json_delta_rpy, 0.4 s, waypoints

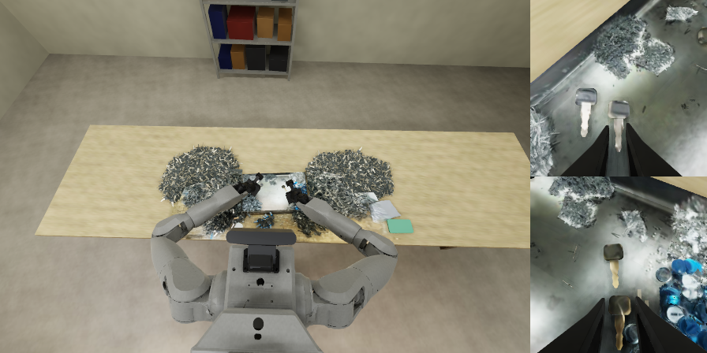R 570 -143 20, 54 29 -79, 48 -88 0, 30. L 609 57 19, 45 -43 -79, -68 -73 1, 17. Camera 43 -13 1327, 44 2 -90, 4 -100 0

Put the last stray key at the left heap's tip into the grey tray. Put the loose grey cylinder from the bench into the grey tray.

{"right": {"position": {"x": 0.0, "y": 0.0, "z": 2.0}, "rotation": {"roll": 0.4, "pitch": -0.2, "yaw": 0.4}, "grip": 0.37}, "left": {"position": {"x": 5.9, "y": 2.2, "z": 2.0}, "rotation": {"roll": 0.0, "pitch": -1.0, "yaw": 1.0}, "grip": 0.21}}
